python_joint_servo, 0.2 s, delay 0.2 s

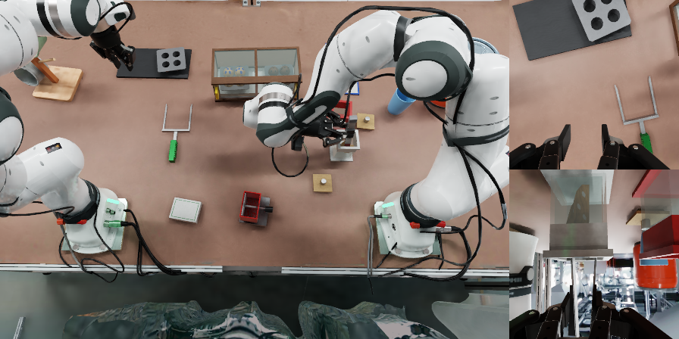R joints 32 36 33 -116 -34 67 -1, 238 -323 157, -3 -97 -24, 100 -3 0, 32. L joints 34 -22 -49 -141 -19 123 14, 427 415 241, 0 0 -100, -25 -97 0, 41. Camera -234 -27 1034, 36 1 -93, 1 -100 -1
right.servo_j([0.553, 0.625, 0.579, -2.023, -0.589, 1.161, -0.024])
right.gripper.move(0.032)
left.servo_j([0.602, -0.382, -0.853, -2.456, -0.333, 2.150, 0.246])
left.gripper.move(0.041)

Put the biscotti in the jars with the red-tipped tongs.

right.servo_j([0.516, 0.461, 0.614, -2.056, -0.555, 1.126, -0.126])
left.gripper.move(0.040)
